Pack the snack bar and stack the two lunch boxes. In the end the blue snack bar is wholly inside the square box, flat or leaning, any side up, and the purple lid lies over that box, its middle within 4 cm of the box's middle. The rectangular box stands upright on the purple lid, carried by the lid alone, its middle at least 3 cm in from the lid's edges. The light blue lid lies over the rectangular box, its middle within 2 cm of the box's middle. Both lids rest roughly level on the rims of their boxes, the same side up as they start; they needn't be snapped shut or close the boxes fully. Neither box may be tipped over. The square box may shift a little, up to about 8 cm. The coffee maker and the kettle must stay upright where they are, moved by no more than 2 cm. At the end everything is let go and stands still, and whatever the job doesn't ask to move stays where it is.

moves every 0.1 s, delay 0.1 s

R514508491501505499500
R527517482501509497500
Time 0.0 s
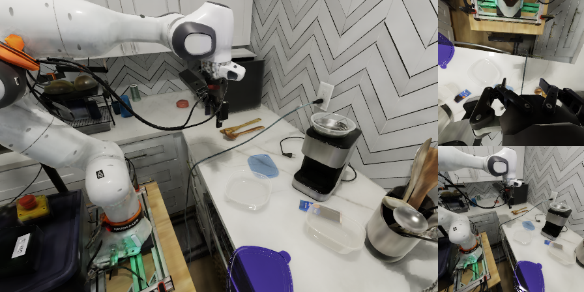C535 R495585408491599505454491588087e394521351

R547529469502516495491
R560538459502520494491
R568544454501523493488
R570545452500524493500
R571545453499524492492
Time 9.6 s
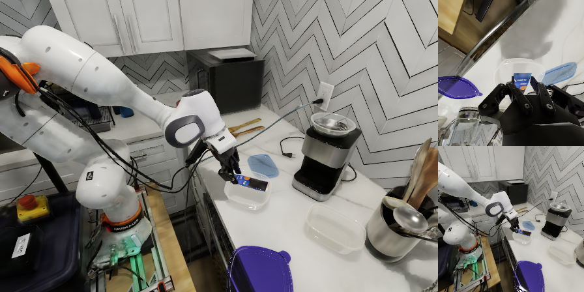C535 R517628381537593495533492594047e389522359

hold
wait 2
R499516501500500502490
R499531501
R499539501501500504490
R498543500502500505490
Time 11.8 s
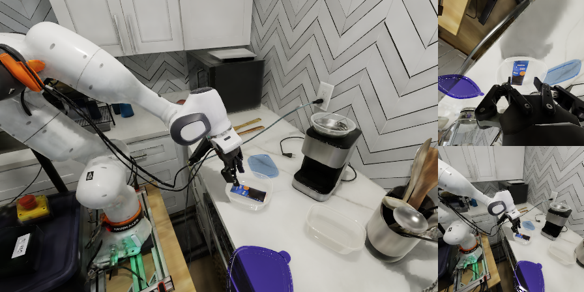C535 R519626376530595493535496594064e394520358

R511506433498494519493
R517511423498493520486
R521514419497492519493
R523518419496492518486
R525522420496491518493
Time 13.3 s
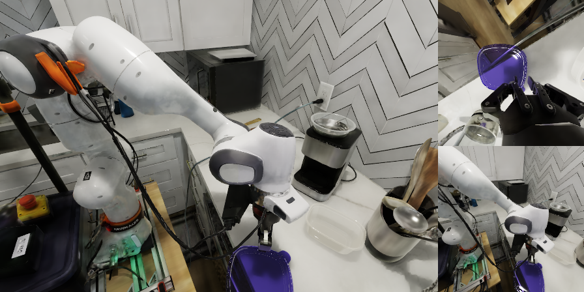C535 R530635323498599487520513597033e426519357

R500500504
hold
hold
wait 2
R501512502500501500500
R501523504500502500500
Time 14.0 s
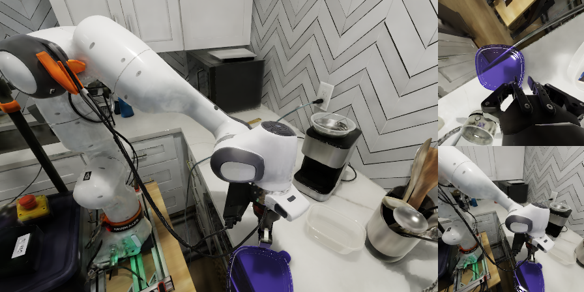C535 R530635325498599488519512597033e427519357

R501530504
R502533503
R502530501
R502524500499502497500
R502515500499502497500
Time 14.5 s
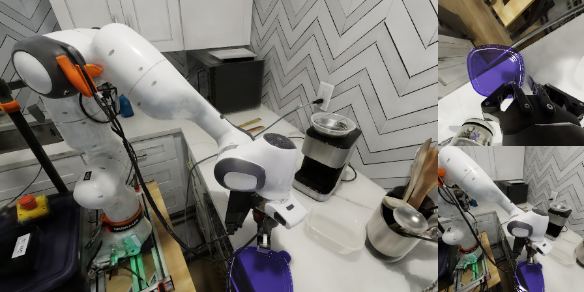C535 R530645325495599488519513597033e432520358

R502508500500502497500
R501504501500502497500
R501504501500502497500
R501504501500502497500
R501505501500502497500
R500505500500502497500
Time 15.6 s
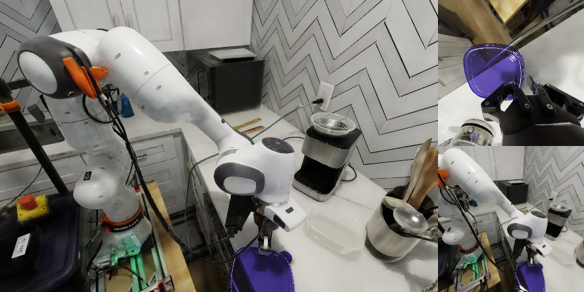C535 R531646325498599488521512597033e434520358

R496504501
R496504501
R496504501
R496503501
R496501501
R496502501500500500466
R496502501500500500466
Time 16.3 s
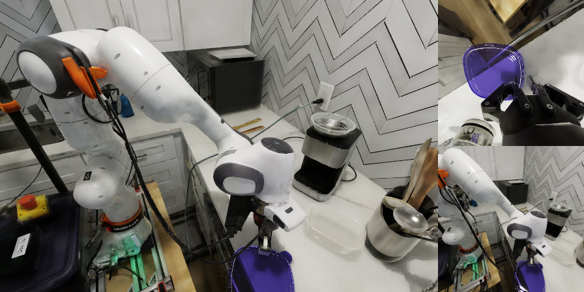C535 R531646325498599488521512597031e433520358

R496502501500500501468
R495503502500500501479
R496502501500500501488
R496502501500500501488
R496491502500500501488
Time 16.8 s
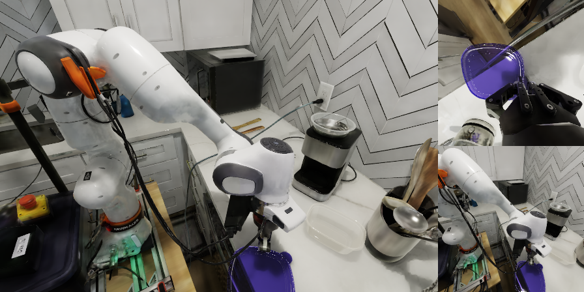C535 R531646325498599488521512597012e432520358

R496480502
R497469513
R498458525500501501490
R501450545500503500490
R504445560500504499490
R505450572500505499490
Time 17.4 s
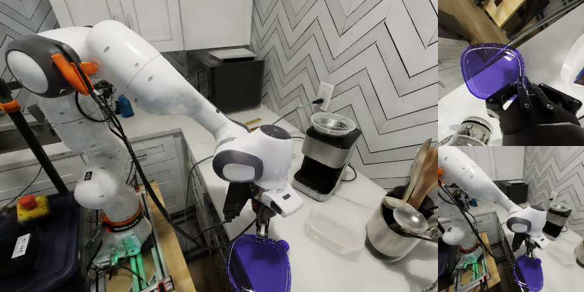C535 R531638337497599490523510597012e427519359

R505456577500505500490
R505466579500506500490
R507474580500507500490
R508480581501507500490
R508484582501507501490
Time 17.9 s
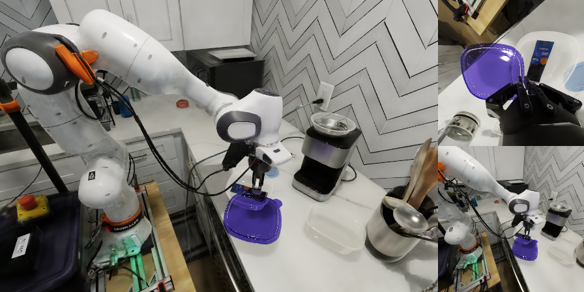C535 R532629369499600491530509595011e423518361

R510484577501506501490
R511485572500506501490
R512497552500505502490
R511509535500504502490
R510509517500503502490
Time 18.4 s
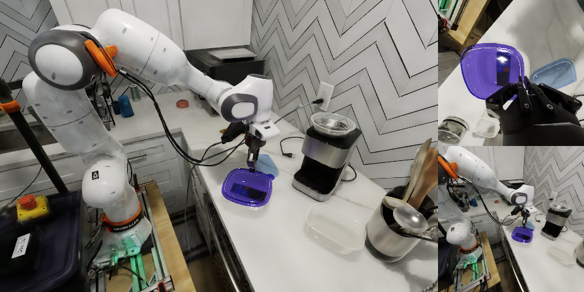C535 R532630394498600493535508593011e426518365

R511503507
R512495504
R512490503
R510490503
R509491502
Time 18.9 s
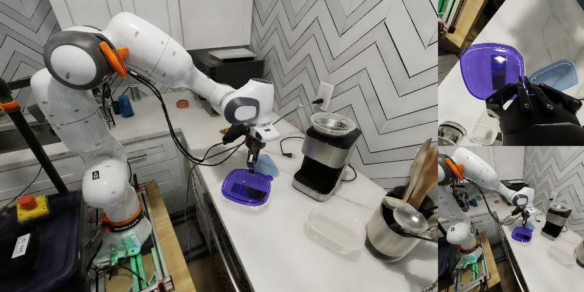C535 R533632396497600493536508593011e430519367

R506494501
R502497499
R499499498
R497500498
R497499498
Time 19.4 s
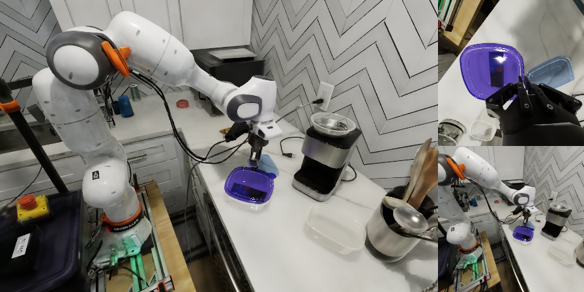C535 R535631396498600493537508593011e430519367

R498499499
hold
hold
hold
R500504500
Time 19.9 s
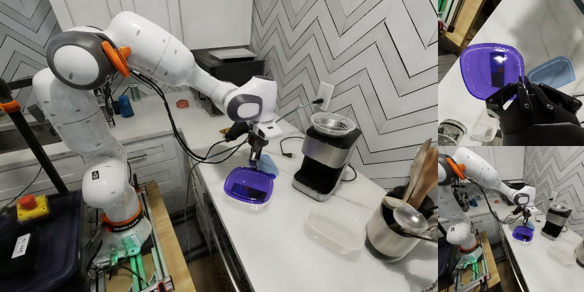C535 R535631396497600493537508593011e431519368

R501509500
R501509500
R501508500
R502506501
R502504501
R502502501501500498518
R502501501501500498518
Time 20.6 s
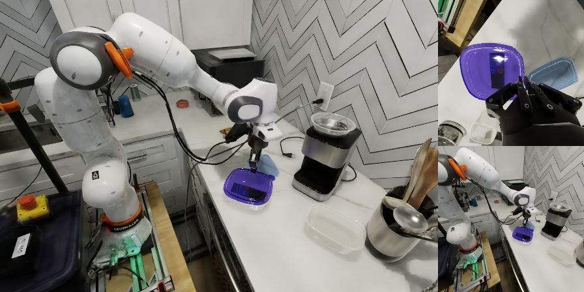C535 R535633396496600492537509593011e431519368

R501501500501500499518
R500502500500500499510
R499489500
R499476500501500499500
R507472489504501498500
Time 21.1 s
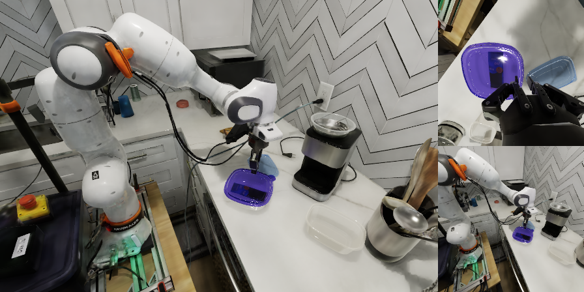C535 R536632396498600493537507593030e431519367

R513471477506503498500
R524478454508505498500
R532486437508506498500
R539492427508507498508
R544495424507507497508
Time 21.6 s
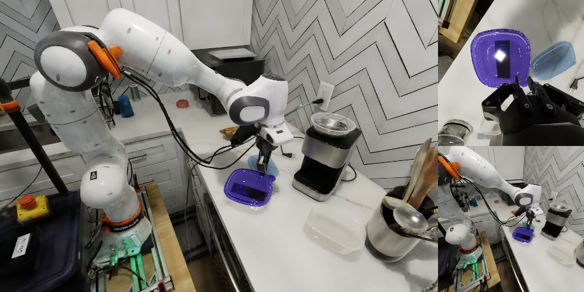C535 R544625380502600502545497589031e431519365

R548498425506507497511
R551499427505507498500
R553499427505507498508
R555498427505507498500
R555498426504507498500
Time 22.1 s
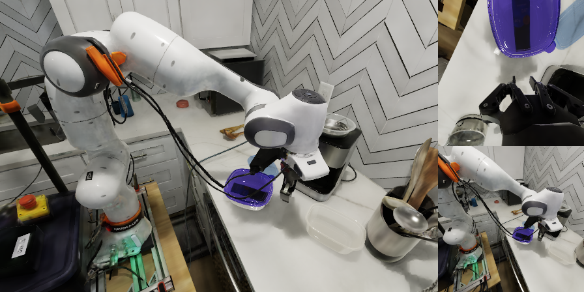C535 R559624351508599510556487582045e441522361

R554498426504507499500
R549498432503506500500
R545498438503504500500
R533498461
R521497481
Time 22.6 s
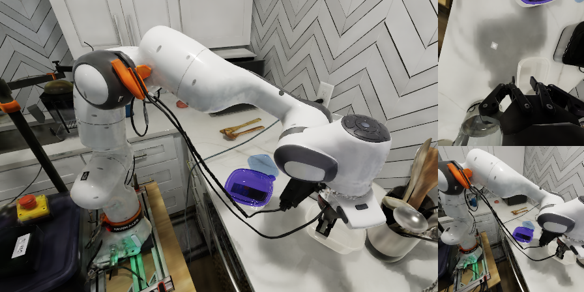C535 R575625325514598513564481575045e455528358

R512496496501498503500
R506494503501497503500
R503493504501498502500
R501494503501498502500
R501495502
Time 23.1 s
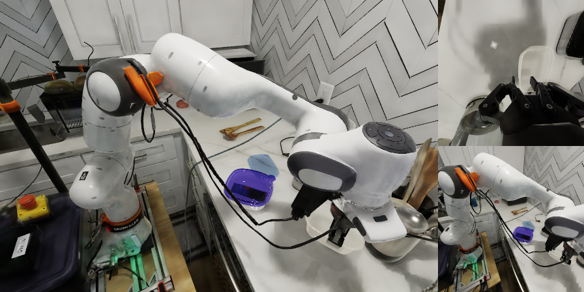C535 R577624324513598514563481575045e460531357

R500498501
hold
hold
hold
hold
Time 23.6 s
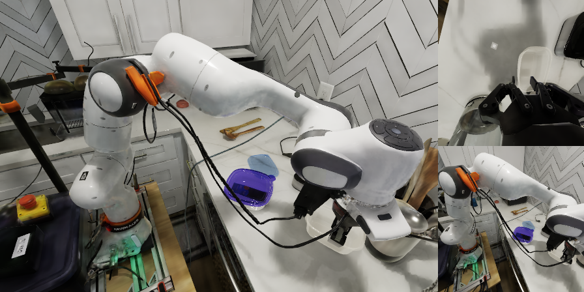C535 R578624324512598515563481576045e460532357

hold
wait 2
R499511503
R498524506
R499532507
R501536506
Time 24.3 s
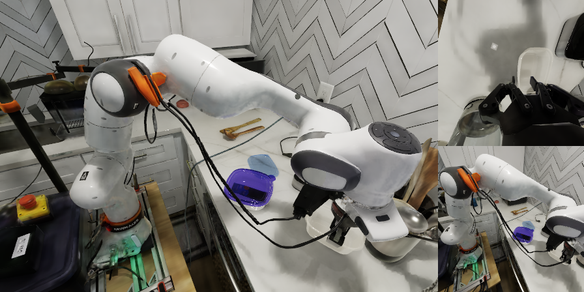C535 R577627325510598515563481576045e461532358

R502531504
R502525503
R502515502
R501508502
R501504502
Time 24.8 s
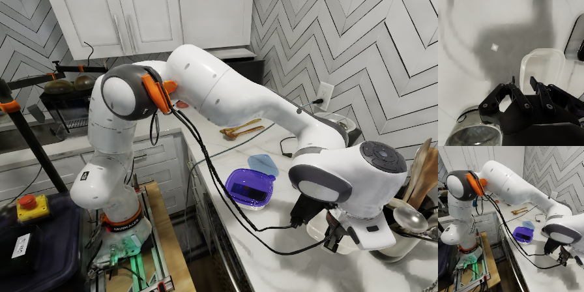C535 R578636326510598515563482576045e464534358

R501502502
R500502502
R500502502
R499502502
R498501502
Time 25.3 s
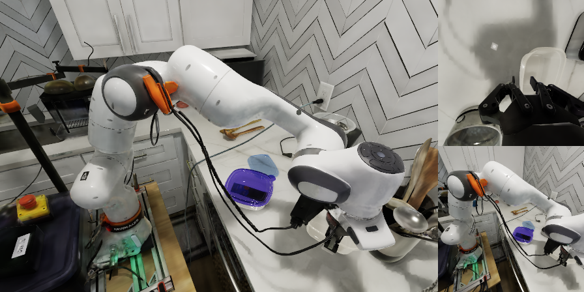C535 R579637326511598514563482576045e464534358

R497499501
R497497500
R497496500
R498497499
hold
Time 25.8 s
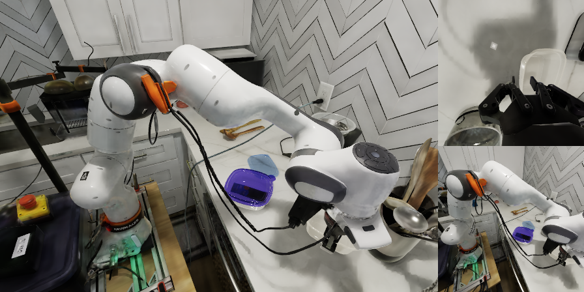C535 R578636327512598515563481575045e464534358

hold
hold
hold
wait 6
R501501499499499500460
R501501499499499500460
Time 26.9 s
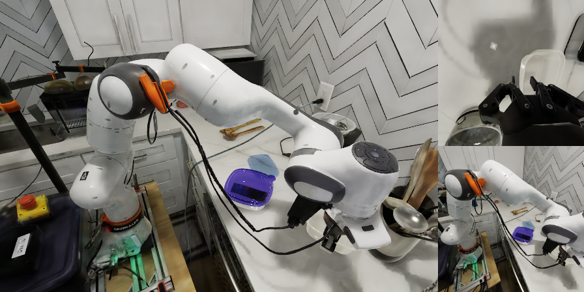C535 R578636327512598515563481576043e463533358

R501501499499499500460
R501501499499500500467
R501501499499500500478
R501500499499500500488
R501501499499500500491
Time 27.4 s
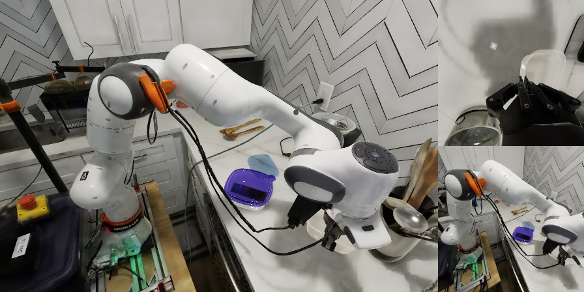C535 R578636327512598515562481576009e463533358

R501501499499500500492
R500491500500500500492
R499481500
R484481507500502500492
R468483515500504501492
R453476529500513501492
R443468541500521501492
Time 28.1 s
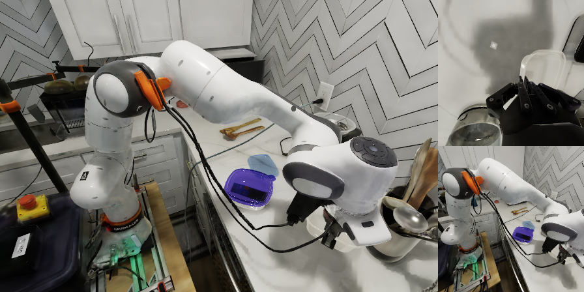C535 R575633328512598513564482574009e457530359

R438456553501531500492
R434448561502537499492
R428451564502541499492
R423459564502543498492
R419472564502544498492
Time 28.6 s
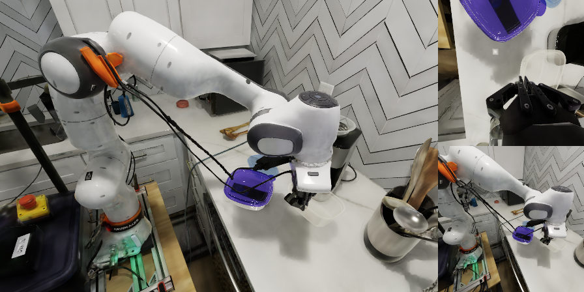C535 R557617348516599506590483541009e433520360

R418483564502545498492
R418492562502544498492
R418498559501544498492
R422499552501541499492
R425499545500538500492
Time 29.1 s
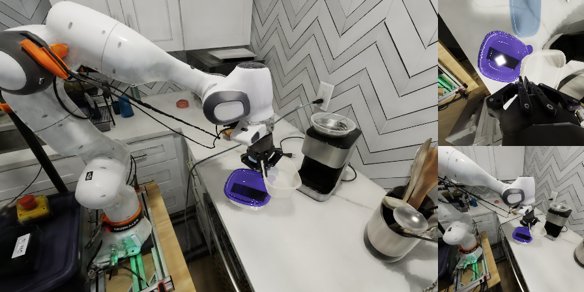C535 R533613375519598499598481491008e407518361

R440510528499530500492
R455521515499523500492
R471521502500516501492
R483516495500510501492
R493508494501507500492
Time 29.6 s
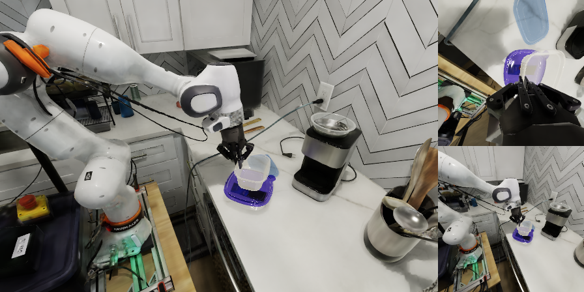C535 R517618384517598493593481467008e394520362

R496503495501505500492
R497501497501504500492
R496501498501503500492
R496501498
R496500499
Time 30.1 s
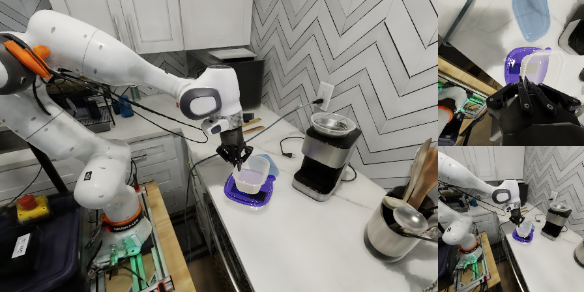C535 R517618383517598492592481464008e394520363

R497500500
R498499501
R499500502
hold
hold
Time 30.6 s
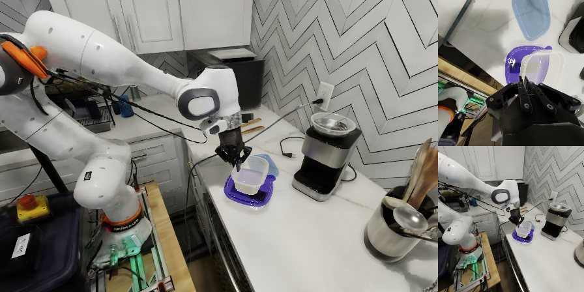C535 R516618382517598492591481463008e393521363

hold
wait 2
R501503503
R500506506
R501510506
R501513504
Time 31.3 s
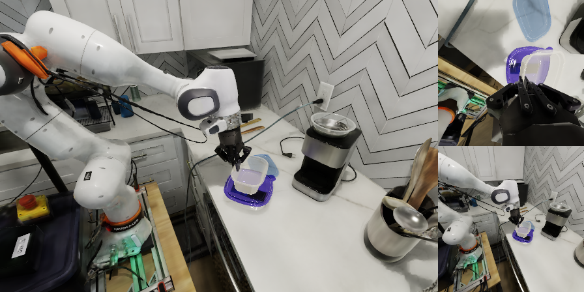C535 R516619384517598493591481464008e393521363

R502512502
R502509501
R503505501500501500523
R503502502500501500523
R503501502500501500523
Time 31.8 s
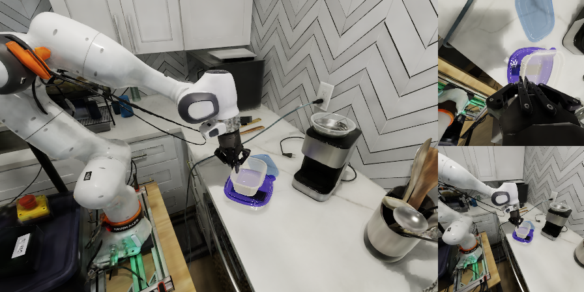C535 R516621384517598493591482464018e393520363

R503501501500501500513
R500488501
R496475500
R498465505500498500500
R497459509500497501500
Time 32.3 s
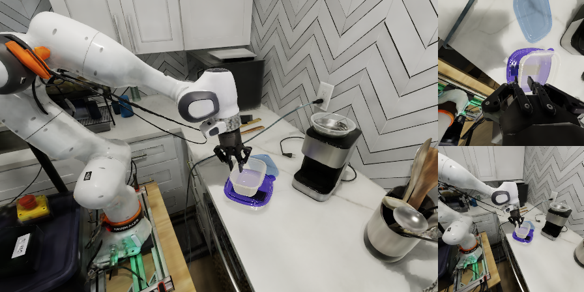C535 R517618384518598493591480463032e393520363

R504466525500491501500
R510475539500486502500
R518489552499481503500
R523499558499478504500
R528514555499476505500
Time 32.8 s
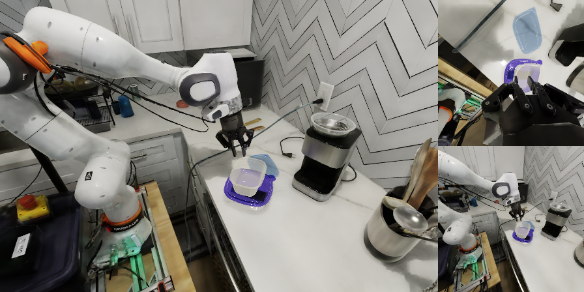C535 R520609397522598495595478476032e396520364

R533526549500476504500
R536546542500474503500
R537560537500473503500
R534563532499474503500
R532560529499476502500
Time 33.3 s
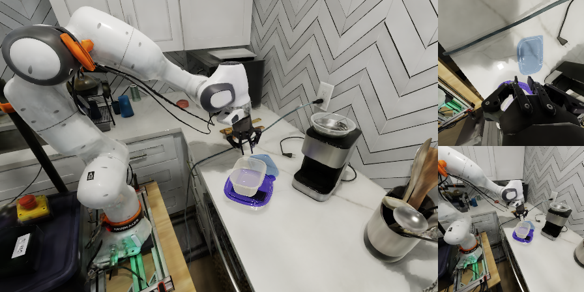C535 R531625411520598502598480504032e414518367

R524538521499483501500
R516519513498488501500
R510503507498493500500
R507494504498494499500
R504493502498495499500
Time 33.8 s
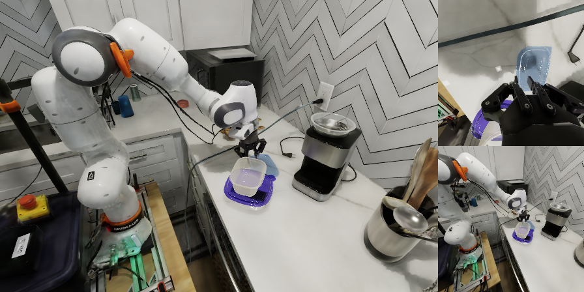C535 R536636416518598505597482515032e428519371

R502494501498496499500
R501496499498497500500
R500498498
R499499497
R498500497
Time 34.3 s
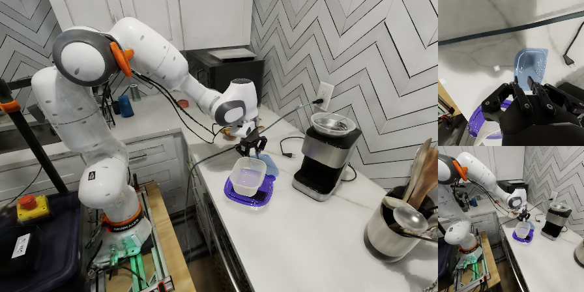C535 R537635417519598504596481519032e428519370

R498500498
hold
hold
hold
hold
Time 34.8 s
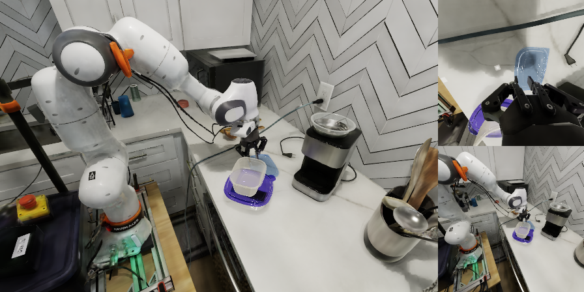C535 R537635417518598504596482519032e429519371

R499511502
R498523503
R498530503
R499535504
R501531504
R502526504501502498500
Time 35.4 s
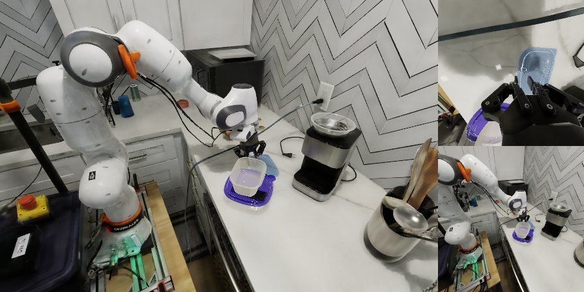C535 R536642417516599502596484521032e432520371

R502518504502503497500
R502511503502503497500
R501506503502502497500
R500504502502502497500
R500504502502502497500
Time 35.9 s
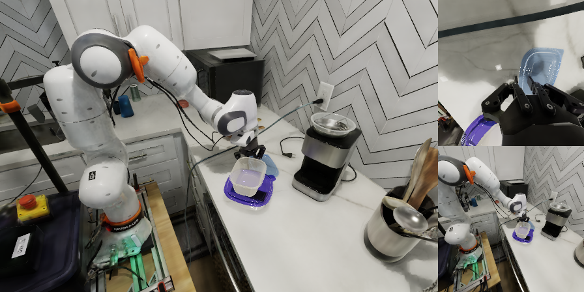C535 R536646417516599502597484521032e435521372

R500504502502502497500
R499504501
R498504501
R497504500
R497504500
